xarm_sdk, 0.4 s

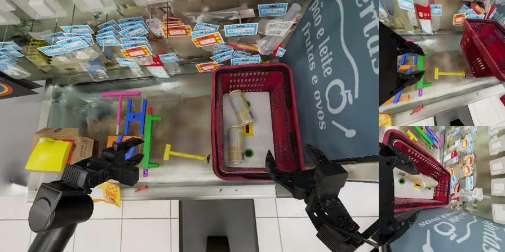R 373 -221 262, 80 12 -59, 16 -99 1, 103. L 388 273 180, 40 -29 -87, -89 13 -45, 50. Camera 296 -6 882, 24 12 -96, -1 -99 -13
right.set_servo_cartesian([373.2, -221.0, 261.8, 179.2, -54.1, 9.6])
right.set_gripper_position(850)
left.set_servo_cartesian([388.0, 273.1, 180.5, -152.9, -12.2, -104.3])
left.set_gripper_position(410)

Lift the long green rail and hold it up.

left.set_servo_cartesian([406.8, 249.5, 132.7, -162.1, 0.6, -129.0])
left.set_gripper_position(411)
